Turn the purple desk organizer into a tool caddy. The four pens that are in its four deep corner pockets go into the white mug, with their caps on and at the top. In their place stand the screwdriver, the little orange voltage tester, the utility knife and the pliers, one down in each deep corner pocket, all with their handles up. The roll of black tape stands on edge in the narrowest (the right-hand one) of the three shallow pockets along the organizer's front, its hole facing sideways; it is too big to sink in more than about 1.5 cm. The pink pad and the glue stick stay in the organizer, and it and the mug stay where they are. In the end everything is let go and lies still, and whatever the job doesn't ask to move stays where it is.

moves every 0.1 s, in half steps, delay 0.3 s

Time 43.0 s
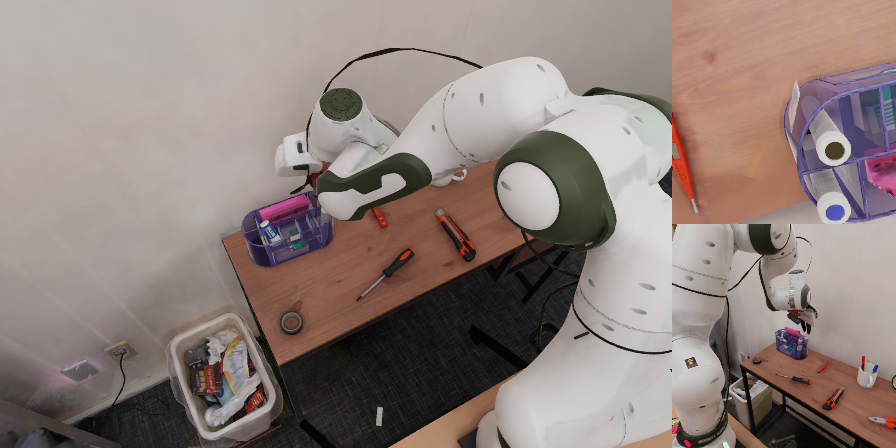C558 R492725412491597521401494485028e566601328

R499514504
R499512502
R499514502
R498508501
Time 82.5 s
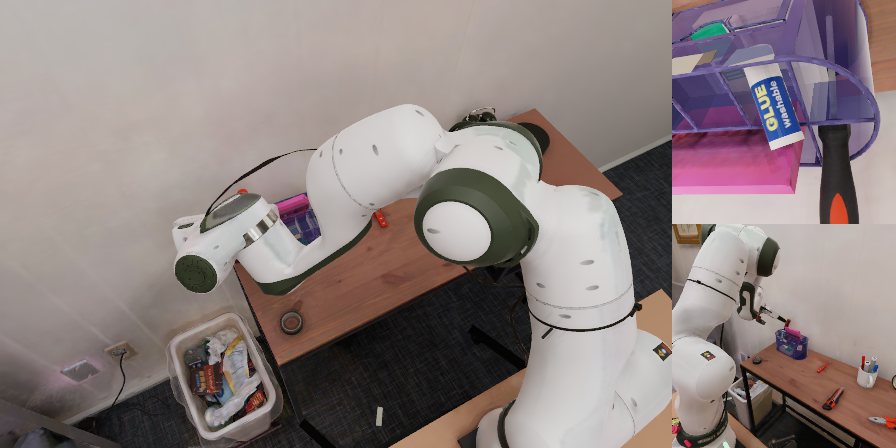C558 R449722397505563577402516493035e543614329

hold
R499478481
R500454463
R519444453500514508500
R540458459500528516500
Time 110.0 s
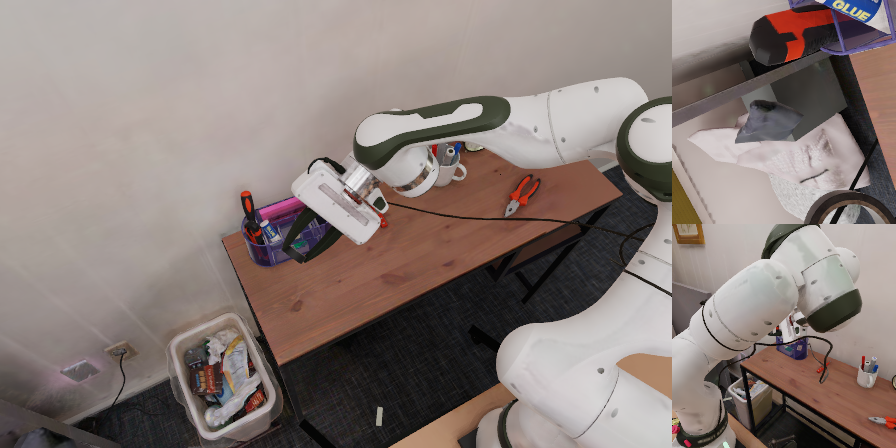C558 R480715364431548445565574484050e609624348

R508504539474524503490
R506504537474524503490
R506506539474524503490
R506506539475524501490
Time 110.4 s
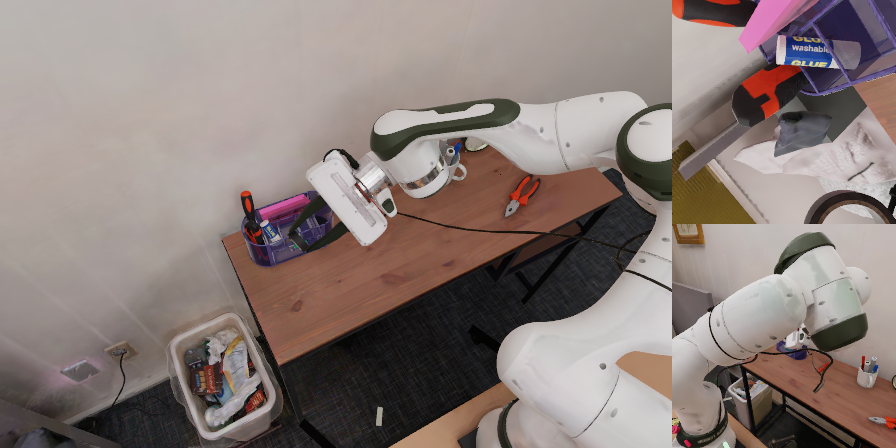C558 R482717372421536450558569457050e614631350

R508506539477524502490
R507504533479520502490
R504502524485516502490
R501502519491510502490
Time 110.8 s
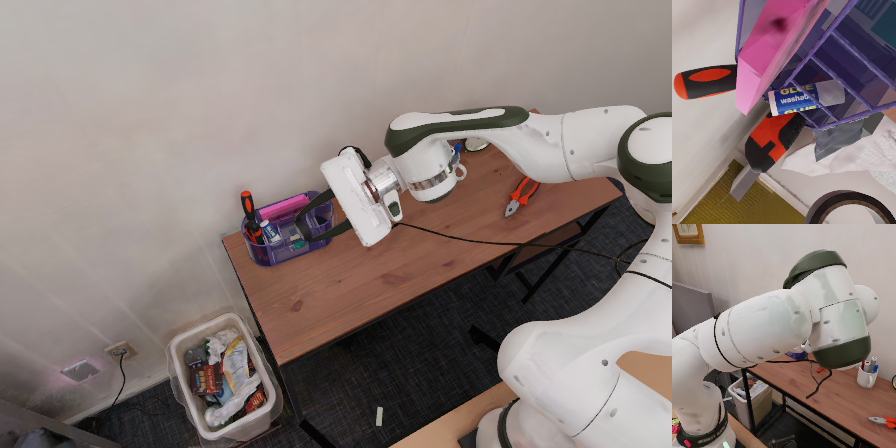C558 R483720381412525459548558434050e618638351

R502500517494506500490
R503500518496506501490
R504500516496506501490
R501500513496504501490
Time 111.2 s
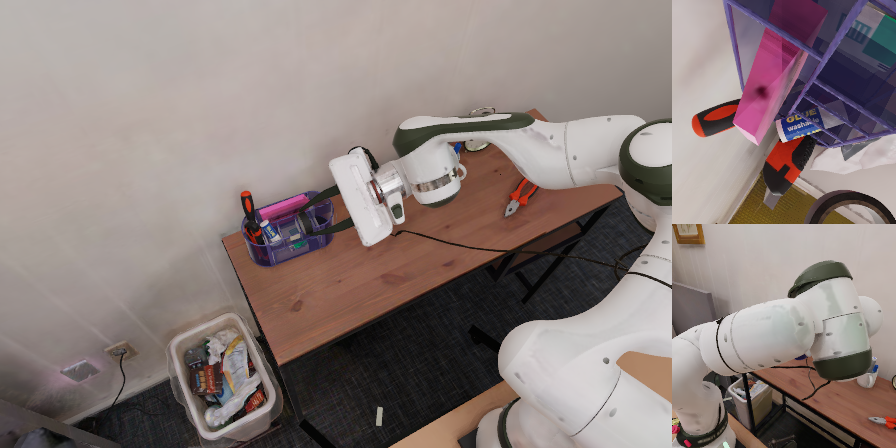C558 R484721385408521466540550423050e620642352

R502500515496504501490
R503500513
R500498506
R499496502
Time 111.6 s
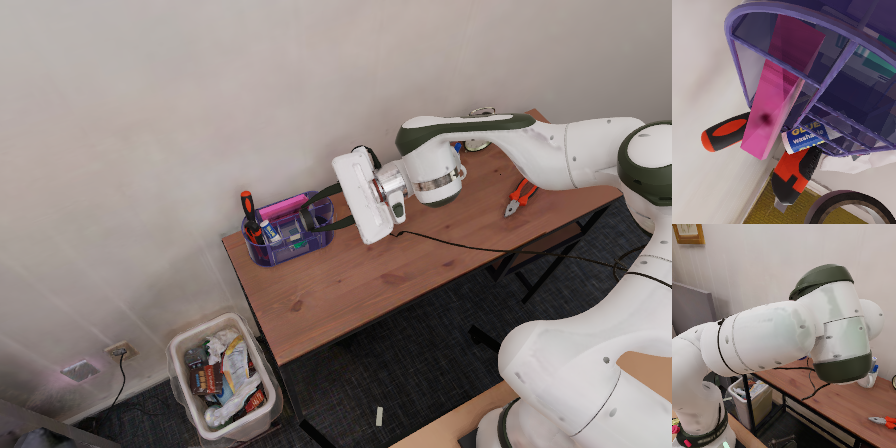C558 R485722388407519468537547420050e621643352

R500494500
R502494501
R502494501
R502496501
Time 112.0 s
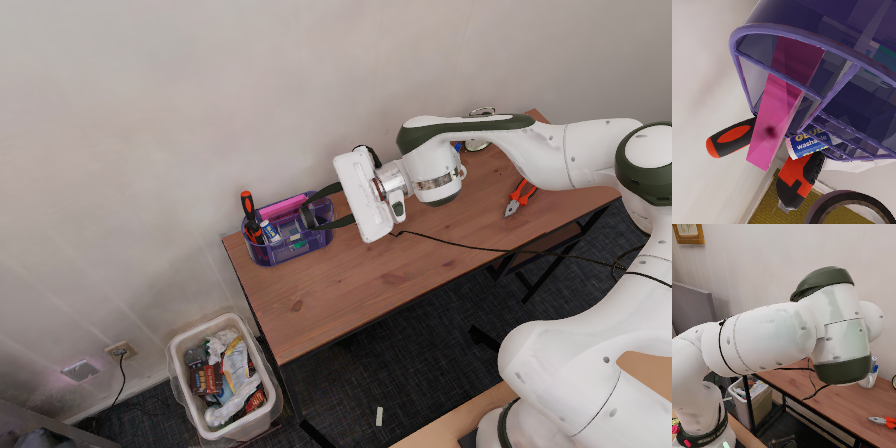C558 R485723389407519468537546419050e621644352

hold
hold
hold
hold
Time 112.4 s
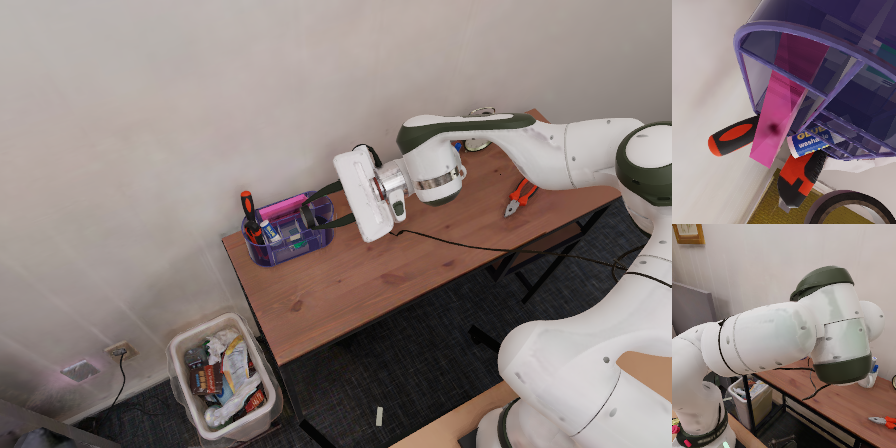C558 R485722390407519469537547419050e620644352

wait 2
R497506503500502500490
R494514507
R493522509
R493524511
R496514507
R496510505
R497512503
R496516505
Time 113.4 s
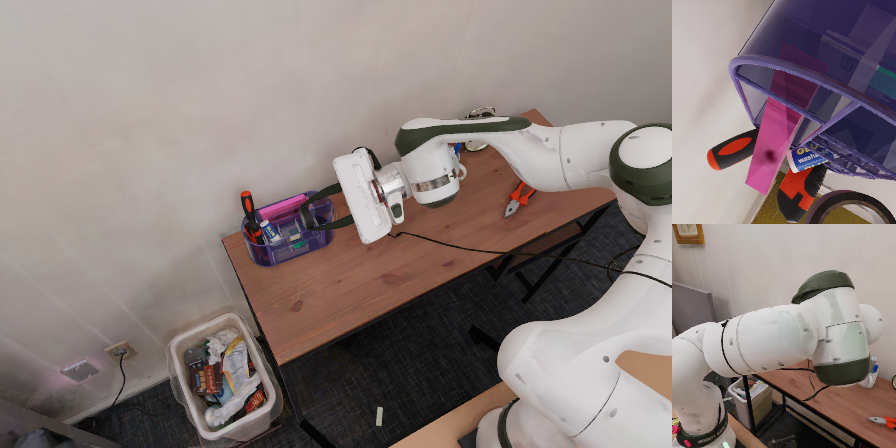C558 R484726391407519470536547419050e620646353

R495518505
R496516507
R496512505
R497506503500500500514
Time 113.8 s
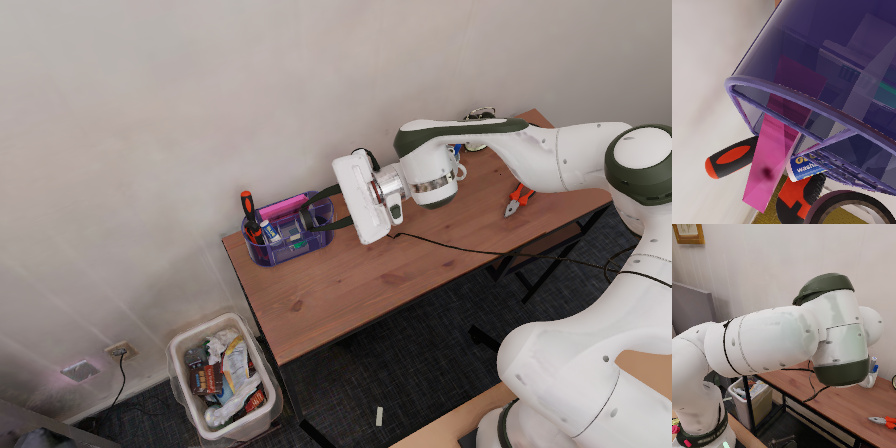C558 R484728392407519470536547419050e619648354

R499504502500500500508
R499504502500500500505
hold
hold
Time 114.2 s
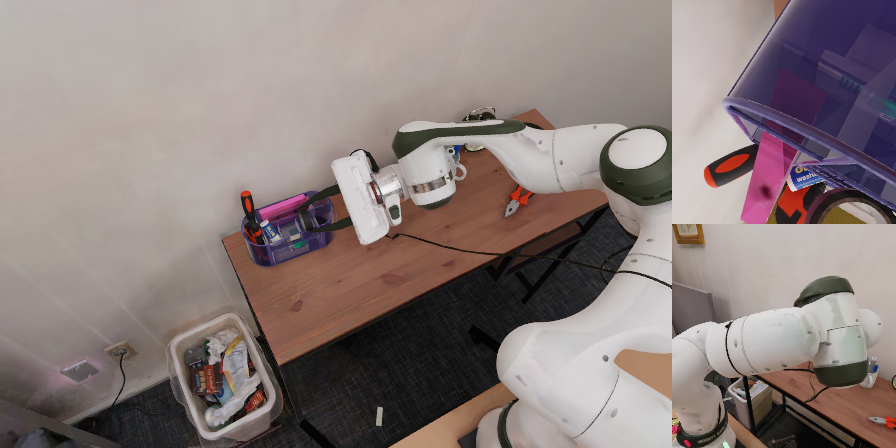C558 R484729392407519470536547419055e618649355

hold
hold
hold
hold
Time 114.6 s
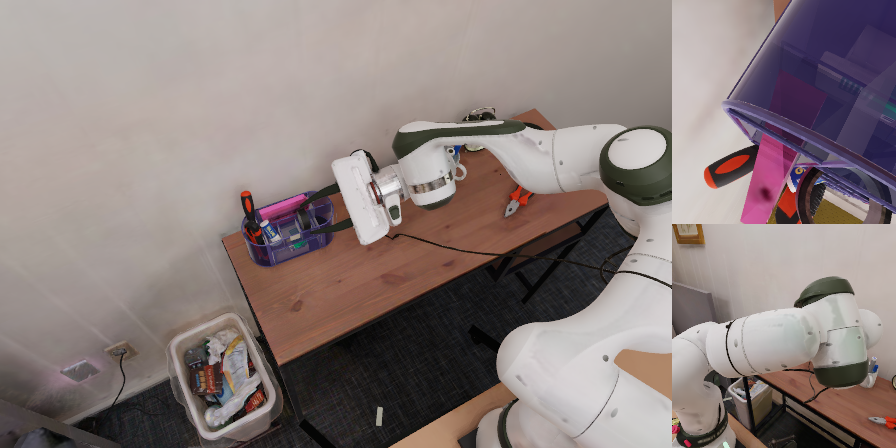C558 R484729392407518470536547419058e619649354

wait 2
R508470502
R515440504502500499500
R520432503515494490500
R519448499526490482500
R516464500529488479500
R522470504528490481500
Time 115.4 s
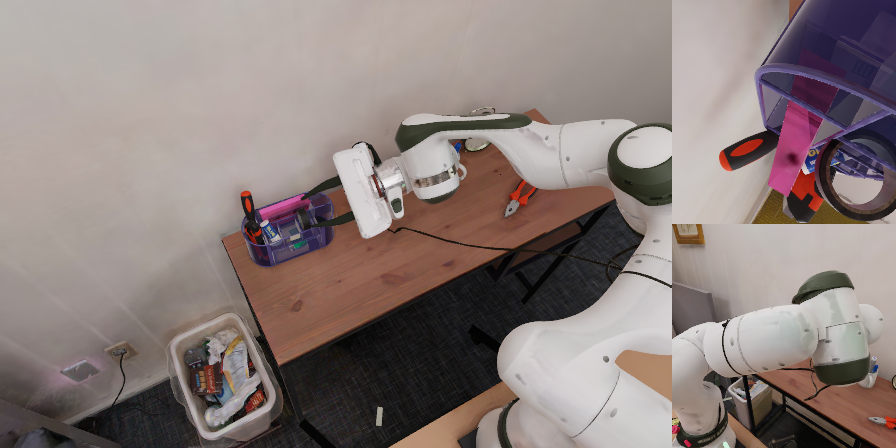C558 R485723394407520469537549421058e619644353

R538488504528490481500
R544502506530488481500
R542516505530488481494
R538522506530490481494
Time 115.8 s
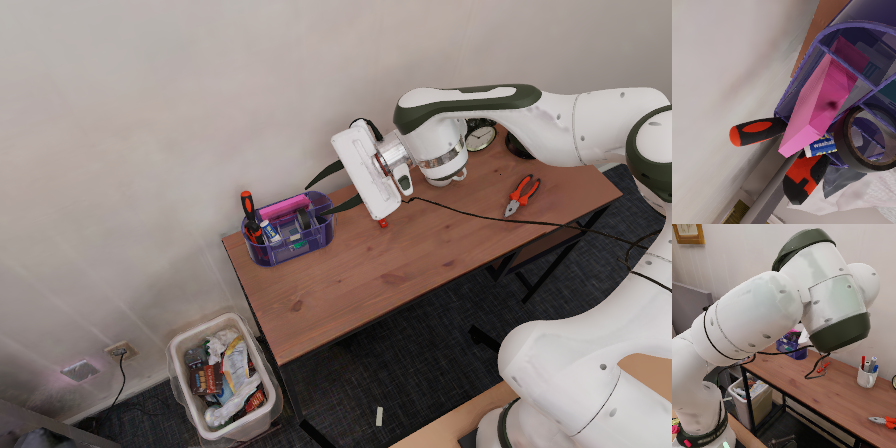C558 R490715395414540469551558436058e616628347

R538528504530490481500
R538528504530488481500
R540526507528488481500e470458475
R537526508529490479500e468458475
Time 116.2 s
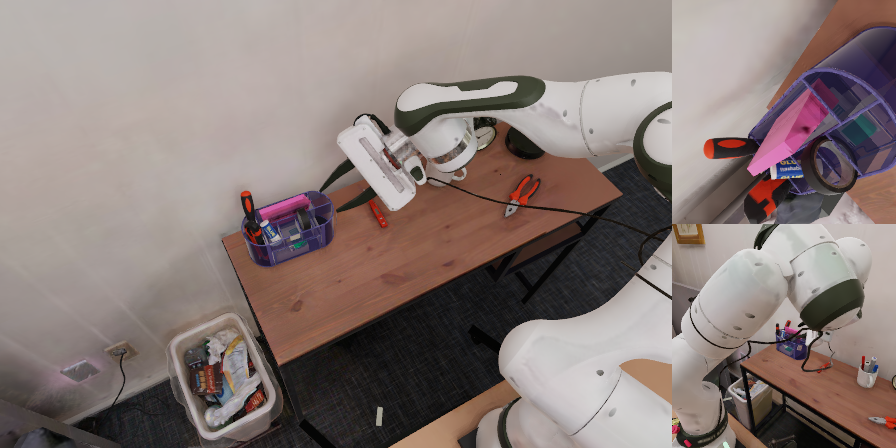C558 R498718397423558473564563455052e612618342

R535526508531490479495
R536528506530488481495
R540530505530488481500
R539528509531490479500
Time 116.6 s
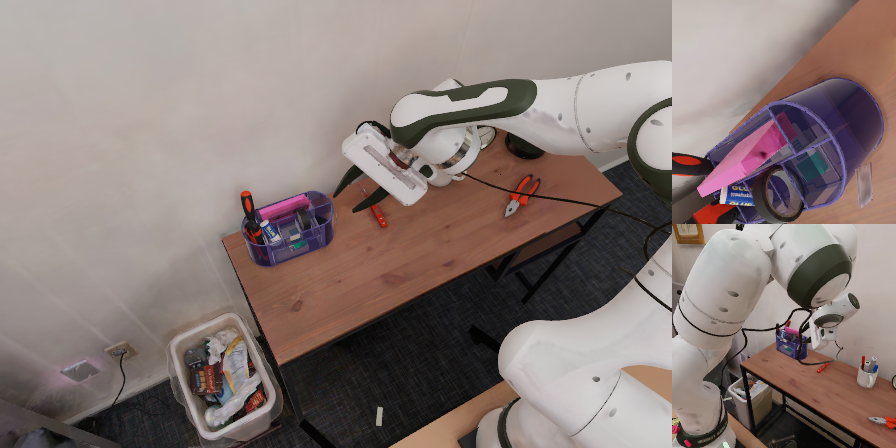C558 R506723399435574481576561476051e607610337

R536528506531490479500
R536528506531488479500
R539530509530490481495
R537532508530490481495
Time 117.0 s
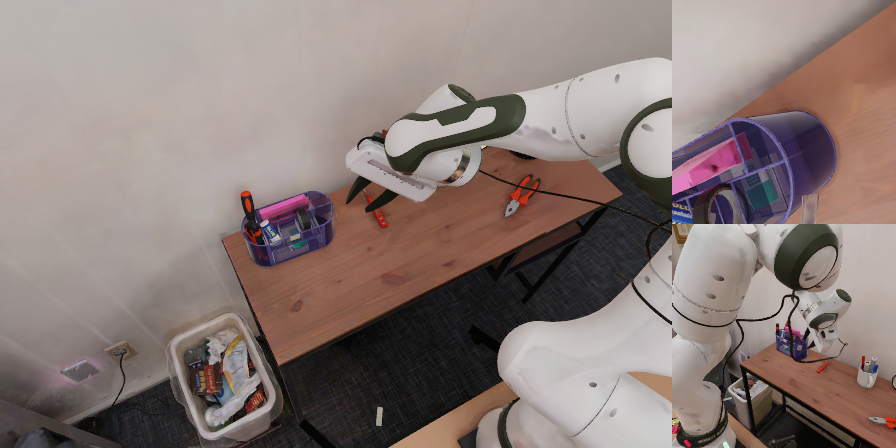C558 R514728401447585494585553496048e602605333

R536532506531488479500
R535532508531490479500
R533532509531492479500
R533534507530490481500
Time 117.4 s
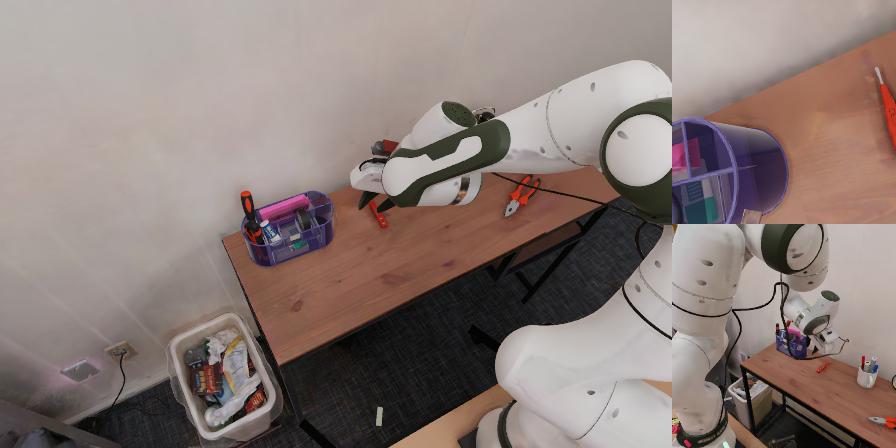C558 R521734404459591510591539515043e594601331

R520520503518494488500
R517516505517496490495
R522516510520494487495
R518522503520494487500
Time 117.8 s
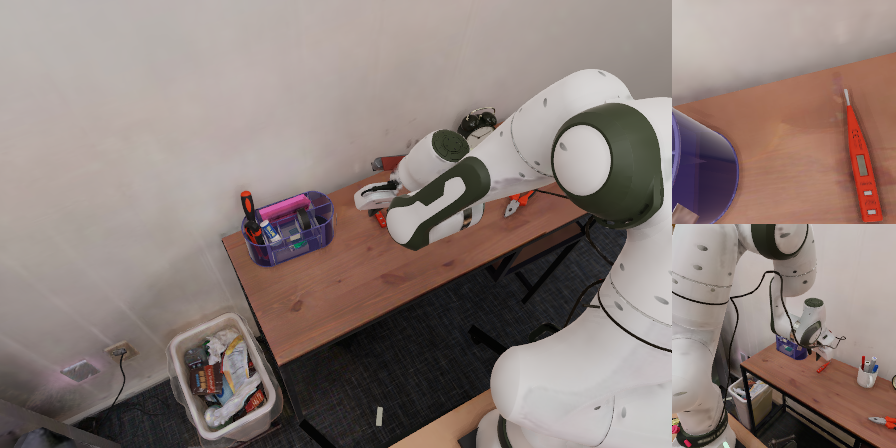C558 R527741405470591527593522529043e581600330

R509514498510498494500
R513508506510498494500
R519508507510496492500
R508514500512498495500
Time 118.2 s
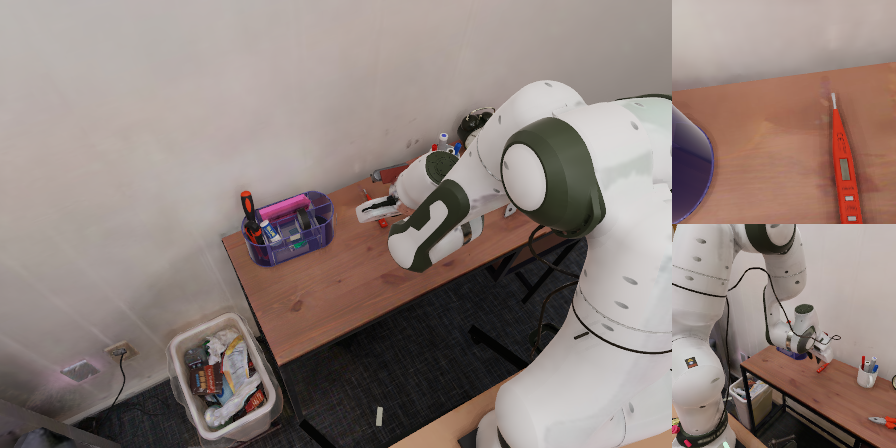C558 R529744405475590536593512534039e571601329

R504514499510498494500
R515512506510496492500
R512510503510496492500
R506506500507500498500
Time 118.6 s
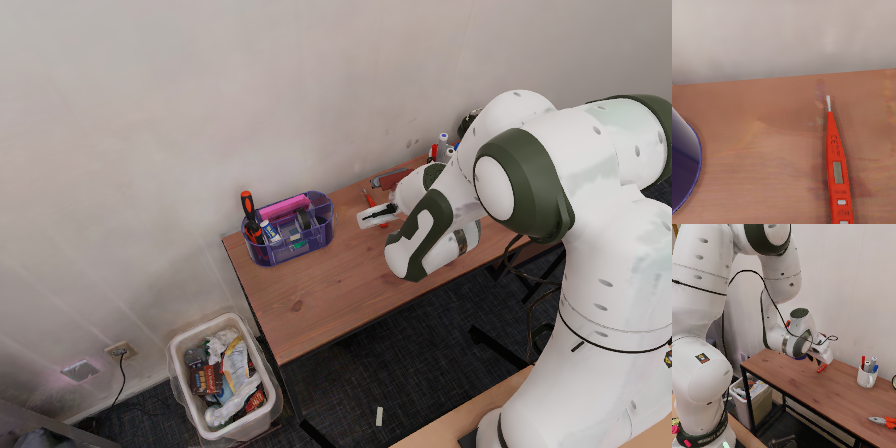C558 R531747406478588541593506538039e564603330

R506502500
R504496501
R504496501
R504498499
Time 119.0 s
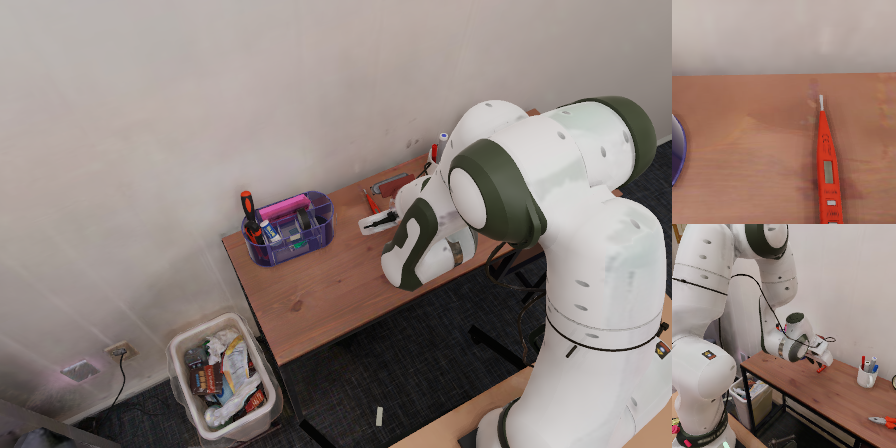C558 R532749407480587546592500539039e559605330

R504498499
hold
hold
hold
hold
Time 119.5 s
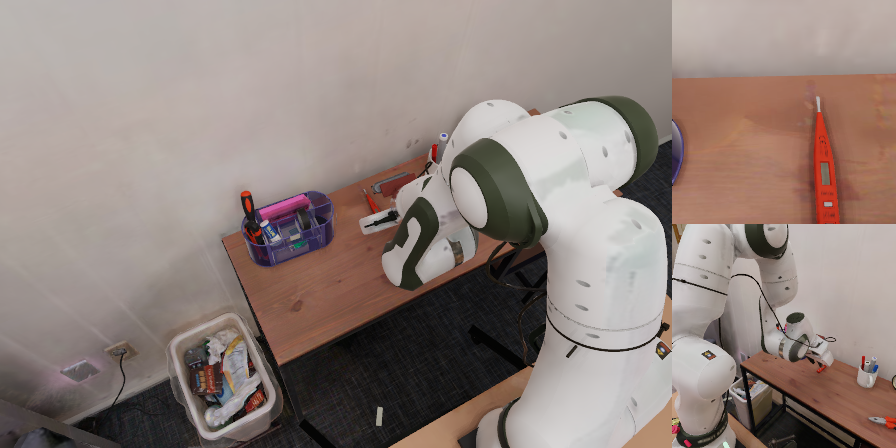C558 R532748407480586546592500539039e559605331

hold
R495516511
R490530522
R492528523
R493522517
R495518509
R493524511
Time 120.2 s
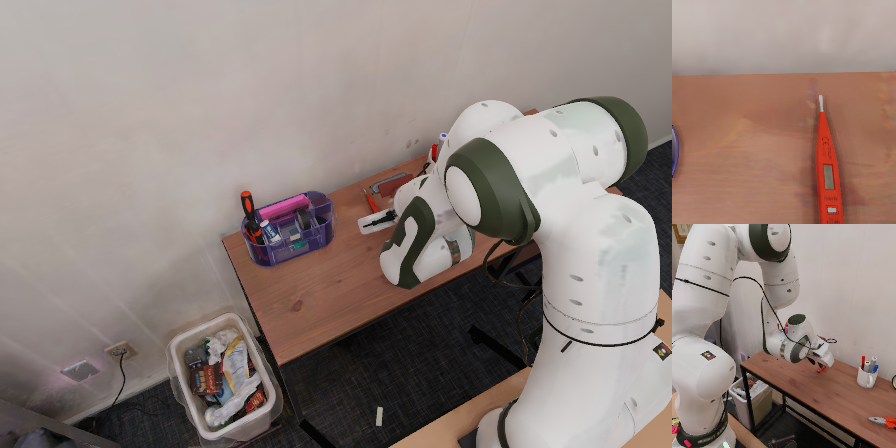C558 R532752409480587546592500539039e558608333

R495524509
R496518505
R499514504
R498512506
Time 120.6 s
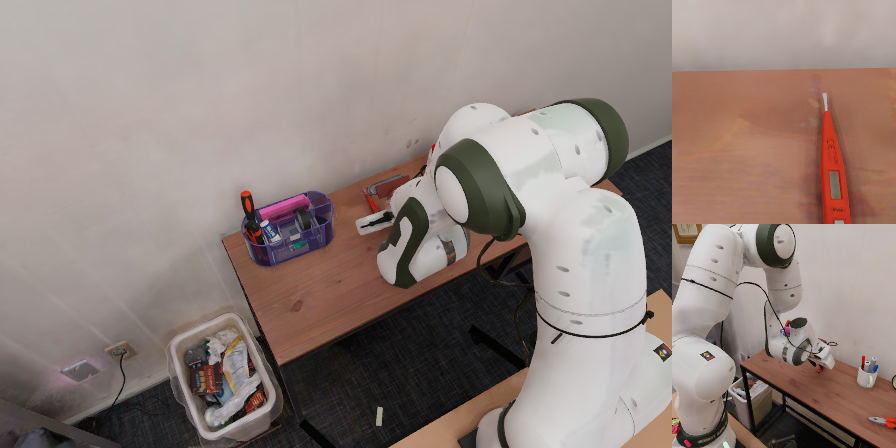C558 R531756411480587546592500539039e556612336

R498514506
R497516503
R498512501
R499506502500500500461
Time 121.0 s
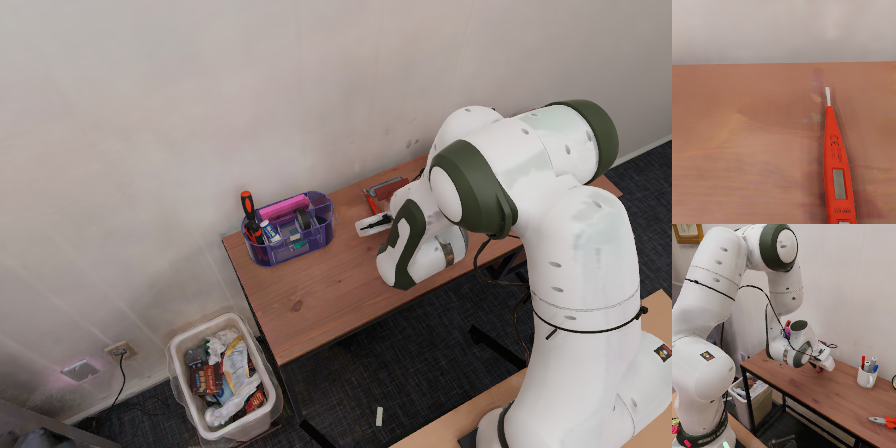C558 R531758412480587546592500539039e555614338

R499500504500500500461
R499500502500500500477
R499500502500500500483
R500500500500500500483
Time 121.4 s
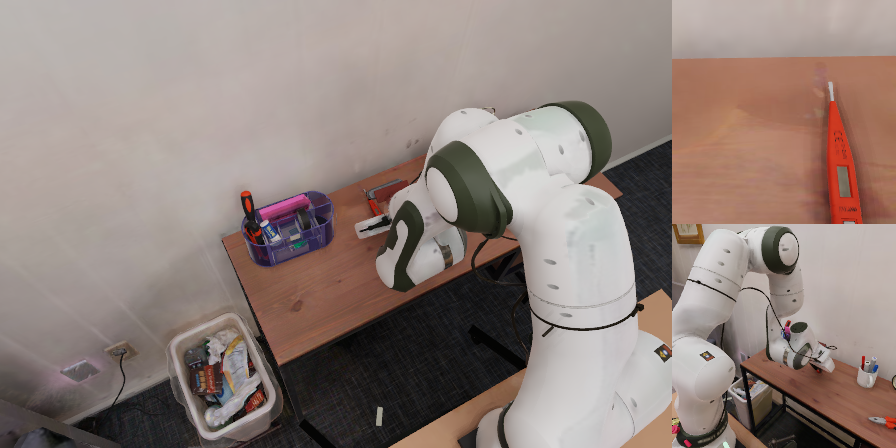C558 R530760412480587546592500539020e555615339

R500500500500500500483
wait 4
R500472500
R500446500499502502490
R501432498488512507490
R504442495476522512490
R502446501473522515490
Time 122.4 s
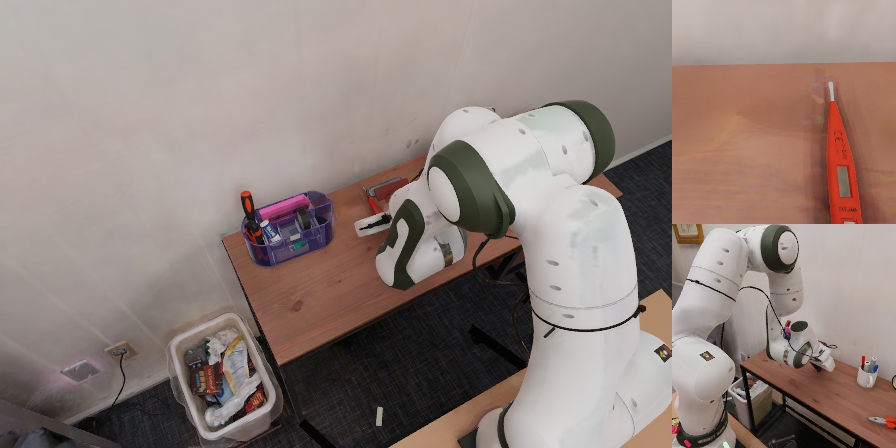C558 R530755412480586546592501539017e559612337

R502446501475522516490
R497446497475522516490
R493446496475524516490
R493444496475524516490
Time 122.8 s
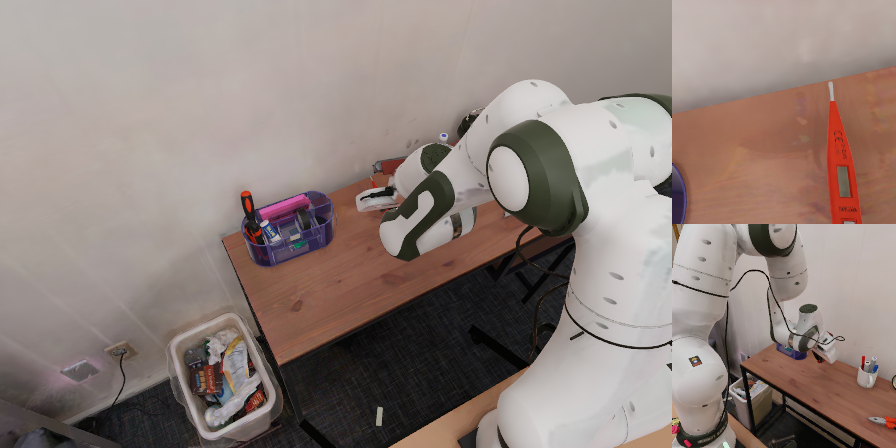C558 R531744412478591535596514523017e570602331

R495446496475522516490
R495444496475522516490
R494442498475522516490
R494442498475522516490
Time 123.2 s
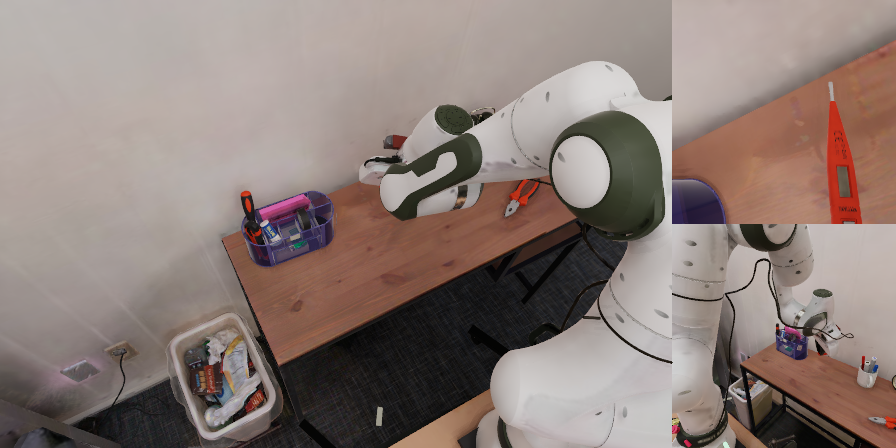C558 R530732411473594523596527501017e582596325

R492444498475524516490
R494444498475524516490
R492444498475524516490
R492442500475524516490
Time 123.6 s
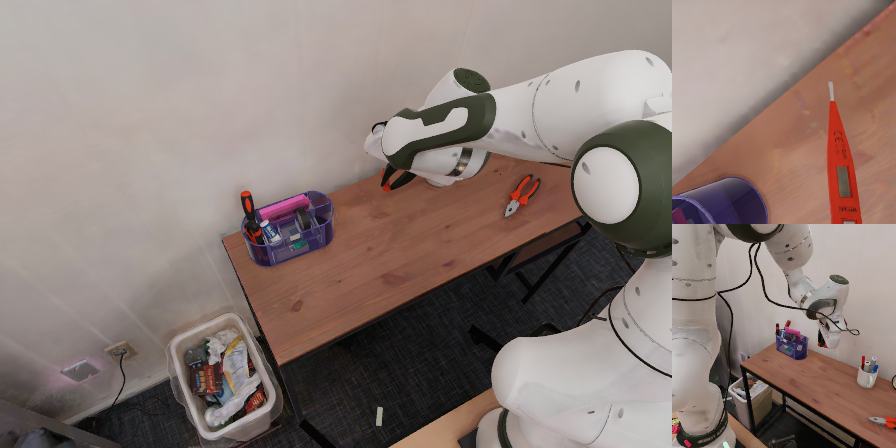C558 R530719411464593510590537475017e584592318

R489444501475522516490
R487444501475522516490
R489444501475524516490
R487444501477524516490
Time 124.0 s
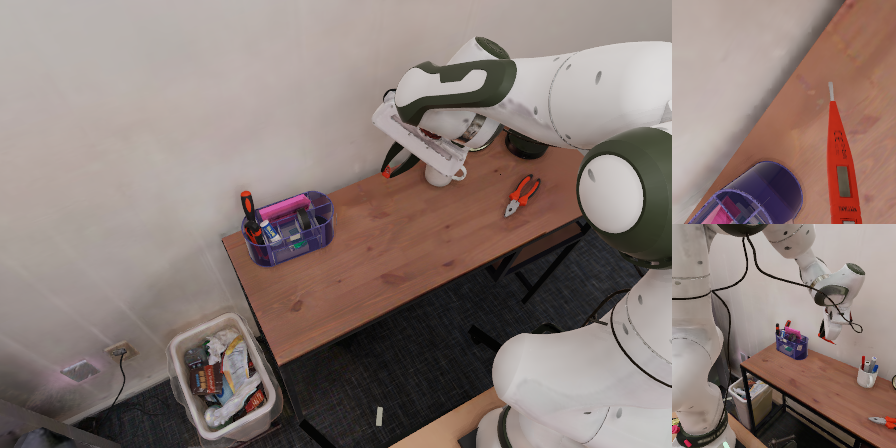C558 R528708411456590501580540455017e584591315

R485444500477524516490
R481446501475524516490
R479446502475524516490
R469450506475524516490
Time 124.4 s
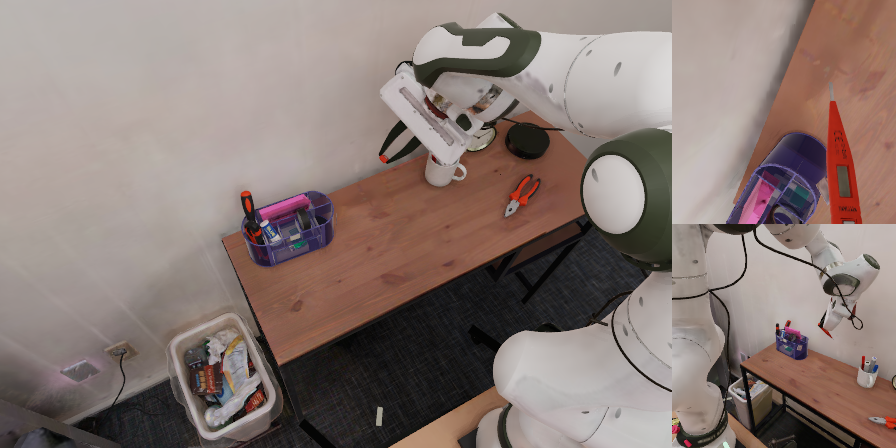C558 R526697411445583494565538435017e585590314

R464456504477524516490
R454472508477522516490
R447484510475524516490
R442500513475524516490
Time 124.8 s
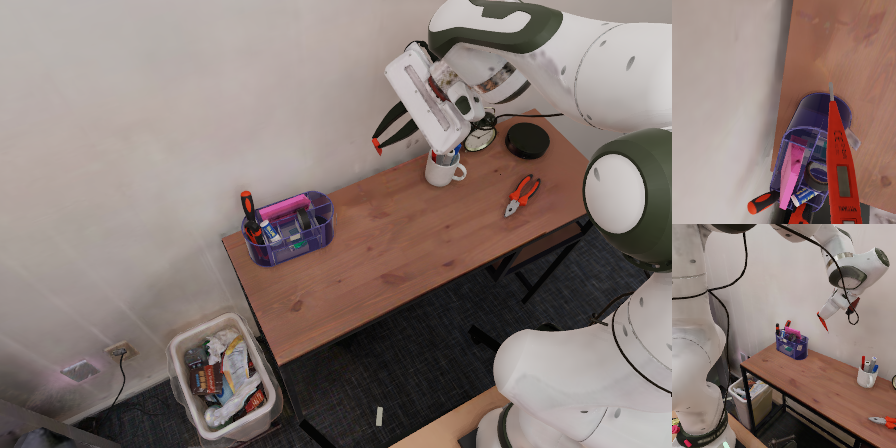C558 R520685412433574490545530416017e585591314

R442510513477524515490
R450526509477524515490e496514528
R456536509475524516490e495516532
R464544509475526516490
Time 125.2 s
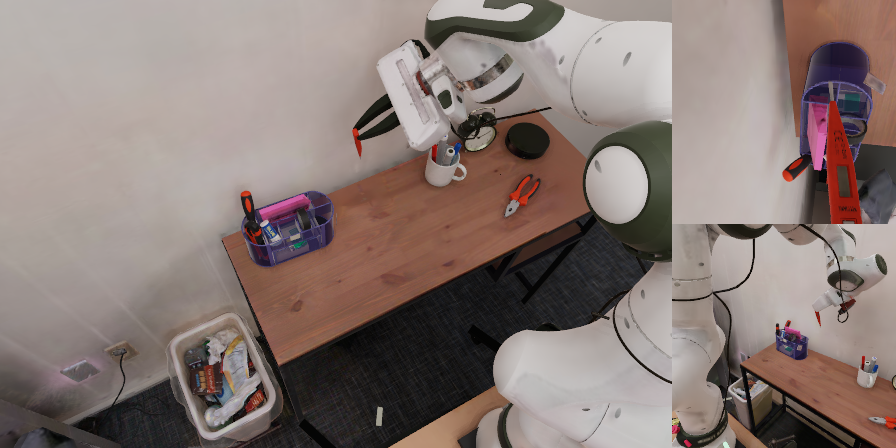C558 R509683414424564490527517405017e586593318

R470546510477526515490
R475546508480524513490
R478538504482518512490
R482530505485516510490
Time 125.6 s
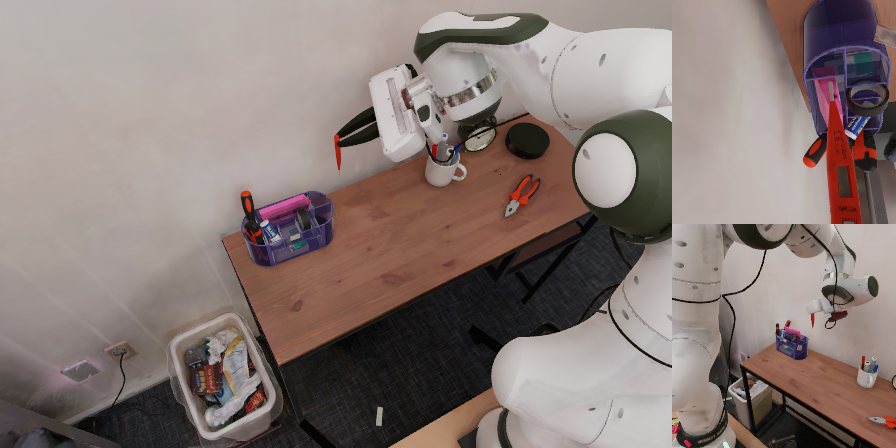C558 R502691415416554493510502401017e586596324

R488524507490512508490
R489522503495508505490
R489518503495504503490
R491516504495504503490
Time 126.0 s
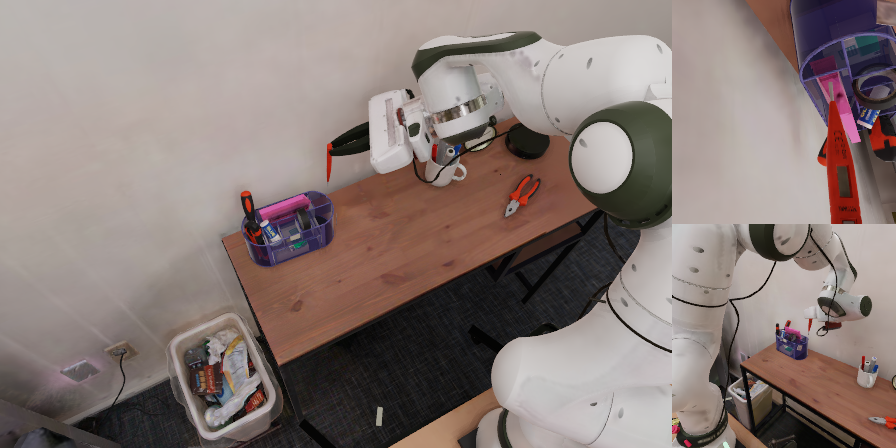C558 R498699416411546498497489401017e588599330

R493514504496506501490
R493514504498506501490
R491514502497504503490
R493512502
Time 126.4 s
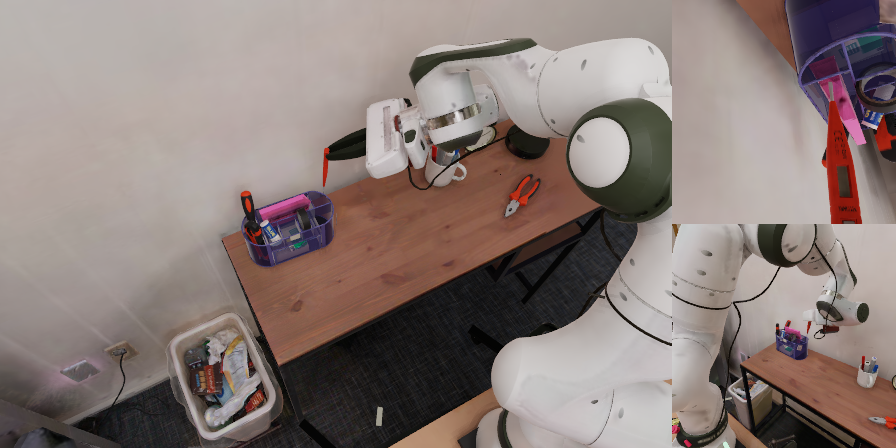C558 R496702416410544499495486401017e589601332

R499508504
hold
hold
hold
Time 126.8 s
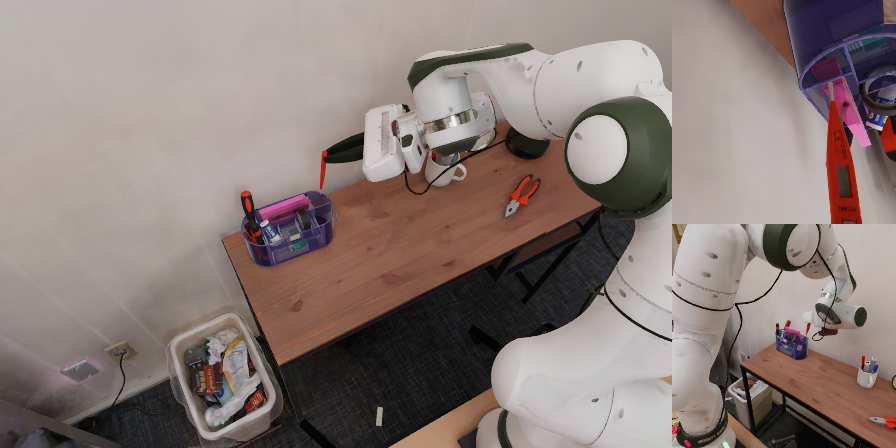C558 R495704416410543500493484402017e589603334

hold
R497518497
R497532495498502499490
R496544493
R497544495
R495544495
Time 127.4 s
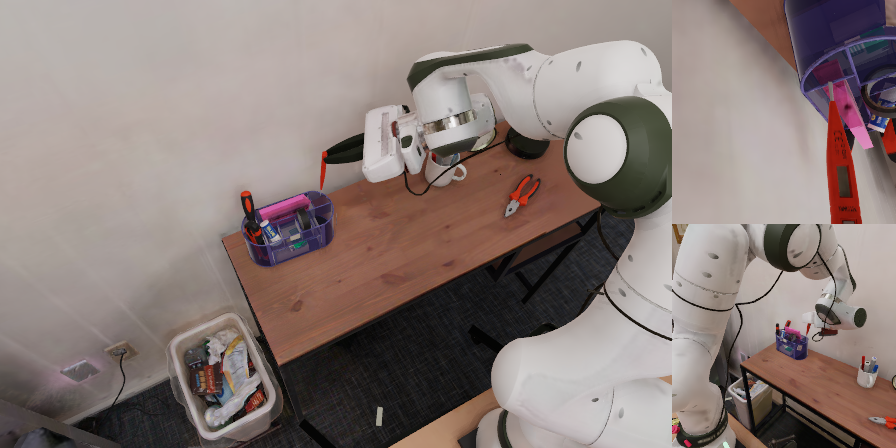C558 R495706416410543500492484402017e589603334

R493546496
R495544496
R497542497
R497540497
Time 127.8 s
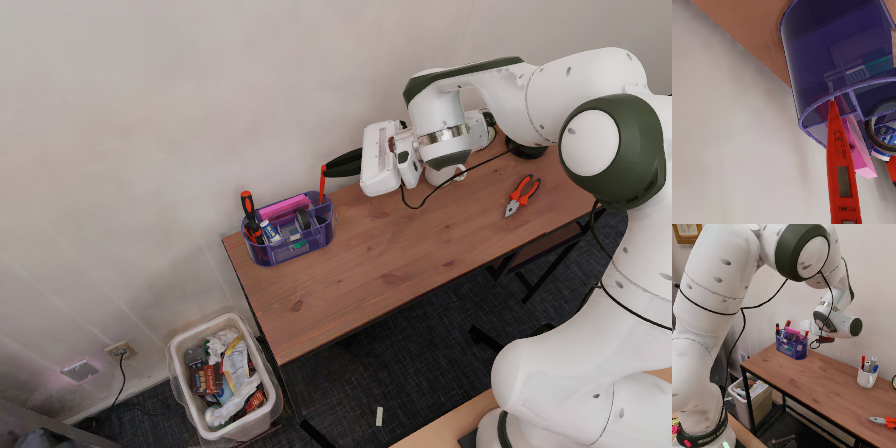C558 R494715414410543500492483402017e590607339

R494538498
R494528498
R496520499
R498516499
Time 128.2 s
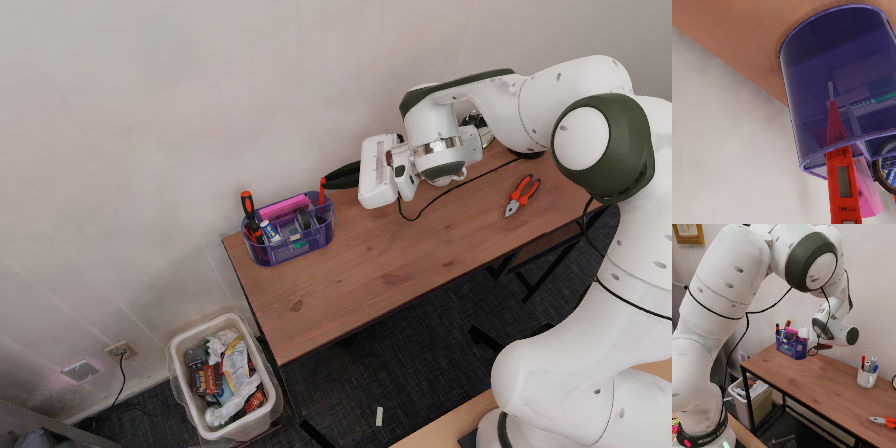C558 R494724413410543500492483402017e591612343

R498518499
R498518501
R498512501
R498510501
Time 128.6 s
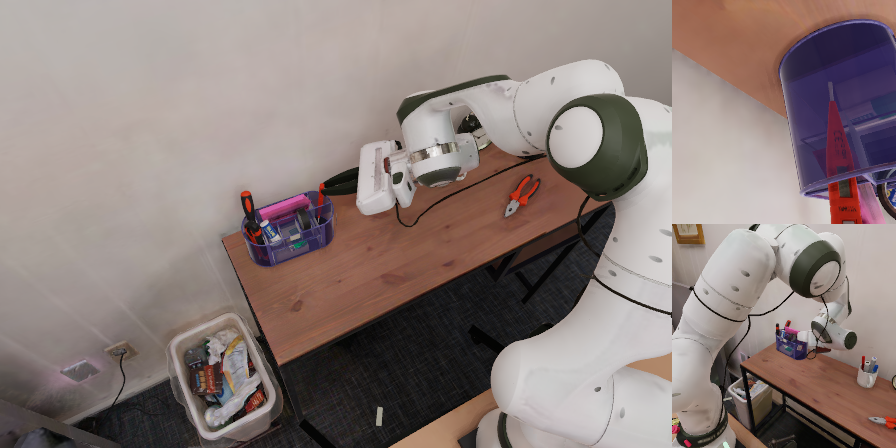C558 R493728412410543500492483402017e591615346

R498512499
R498514499
R499510502500502500514
R499502504500502500511
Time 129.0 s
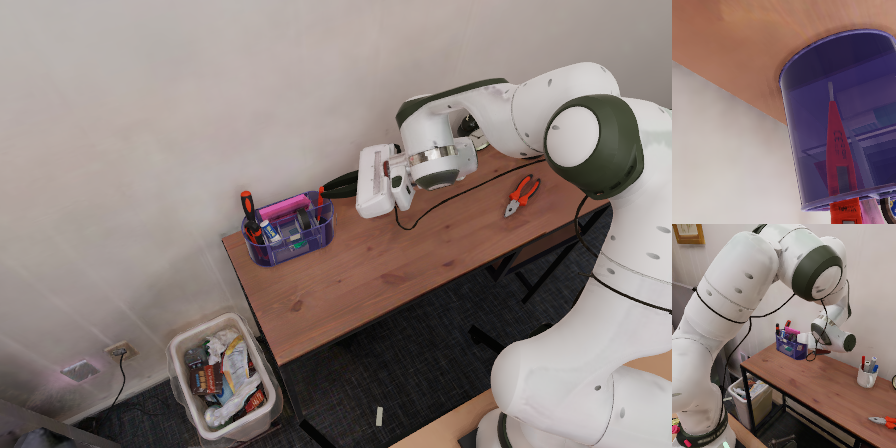C558 R493731411410543500492483402017e591616347

R498500501500500500507
hold
hold
hold
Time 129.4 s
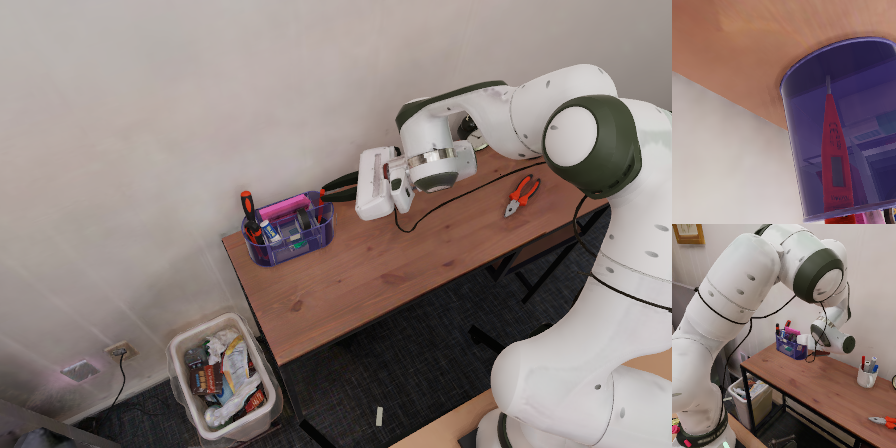C558 R493732411410543501491483402027e591617347

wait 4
R520484501
R541466501
R562458500506498493500
R563466497510494486500
R559482497511492484500
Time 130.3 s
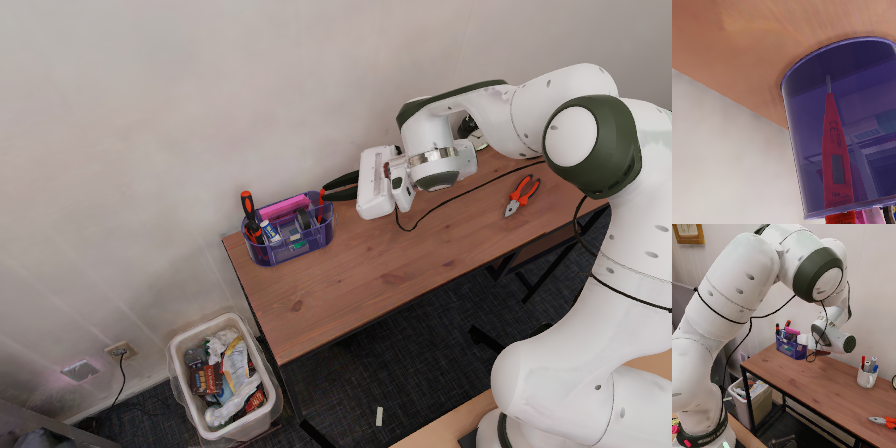C558 R496729412410543501491483402027e591615345

R562492502512490485500
R569502505512490485505
R567506506512490485505
R563506505512490485505
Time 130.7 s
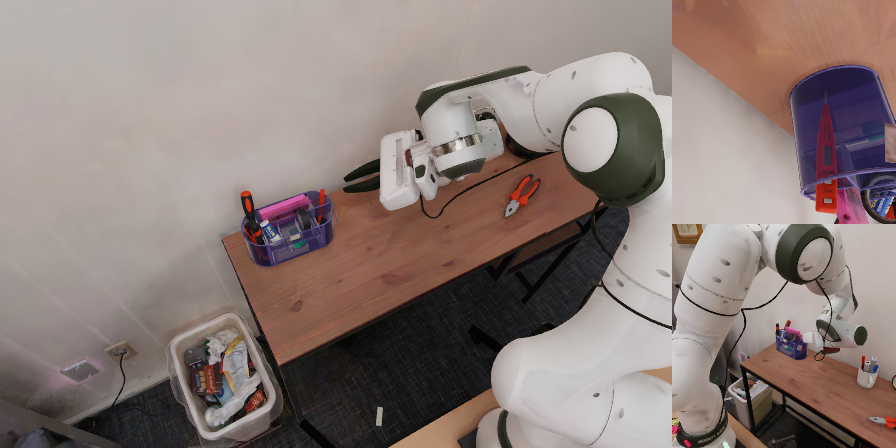C558 R508724413414552501494492401027e592607339

R563506505512490485500
R567506506511490484500
R565506505511490484500
R565506505511488484505
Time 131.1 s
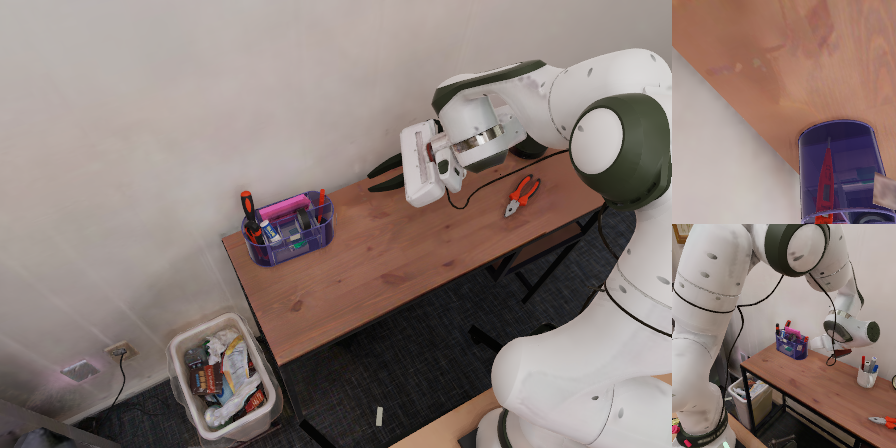C558 R522726415421561500501501400033e593605336

R564506507511488484505
R564506507511488484505
R564504507511486484500
R566504508511486484500
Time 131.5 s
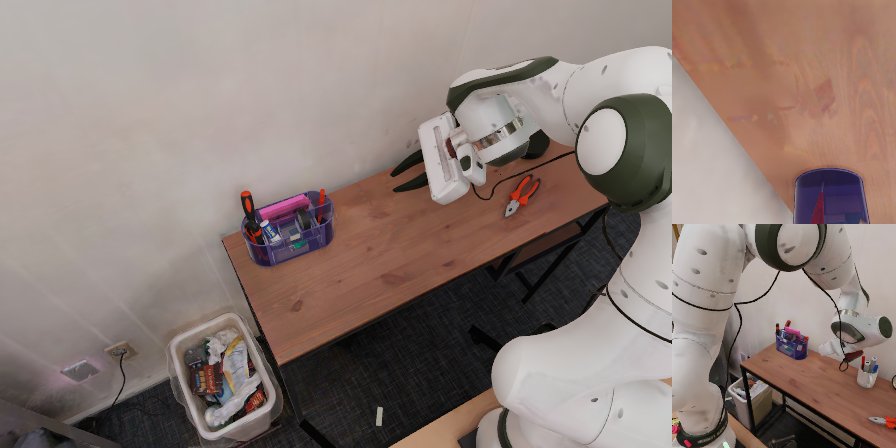C558 R538727417430572499511510401039e594603333

R564504507511488484500
R564506507508486486505
R564506507509486484505
R566506510509486484500
